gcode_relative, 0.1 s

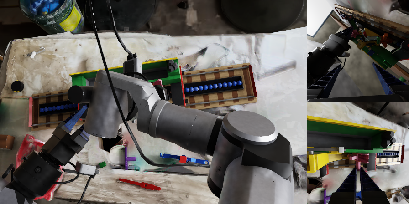R 363 -78 77, 34 -16 -93, 17 -96 23, 12. L 310 78 170, 80 -57 -21, 28 66 -70, 102. Camera 142 -205 855, 26 17 -95, 3 -99 -17

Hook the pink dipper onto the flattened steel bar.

T1 G91 G1 X1.7 Y0.7 Z-1.8 A0.0 B0.0 C0.0 S0.0
T2 G91 G1 X0.0 Y0.0 Z0.0 A0.0 B0.0 C0.0 S103.4
